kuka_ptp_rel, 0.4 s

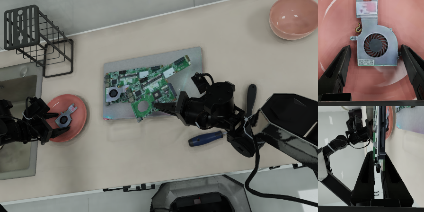R joints 37 126 -47 -72 26 79, 367 33 131, 42 89 -17, -10 -15 -98, 5. L joints 20 130 -81 19 -37 68, 431 390 18, 35 -46 -82, -80 -61 0, 65. Camera 143 -42 720, 36 12 -93, -15 -97 -18

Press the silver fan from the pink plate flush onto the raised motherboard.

R: GRIP(0.0)
L: PTP_REL {A1 0.04, A2 0.01, A3 0.15, A4 -0.28, A5 -0.18, A6 0.23}
L: GRIP(12.2)
